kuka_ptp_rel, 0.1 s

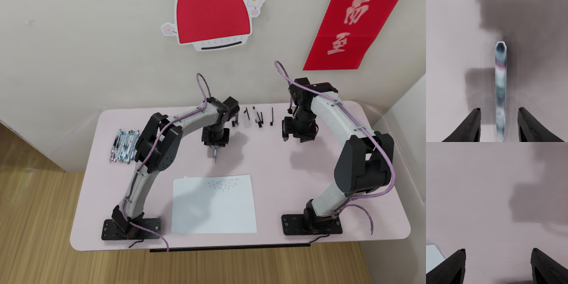R joints 9 93 75 -73 0 16, 278 -268 145, -2 0 -100, -14 -99 1, 54. L joints -43 132 104 -63 0 -36, 319 13 35, -1 1 -100, -13 -99 -1, 30. Camera -160 25 934, 48 0 -88, -2 -100 -1

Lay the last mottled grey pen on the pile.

R: GRIP(53.9)
L: PTP_REL {A1 -0.05, A2 0.40, A3 -0.24, A4 0.55, A5 -0.09, A6 0.31}
L: GRIP(30.4)
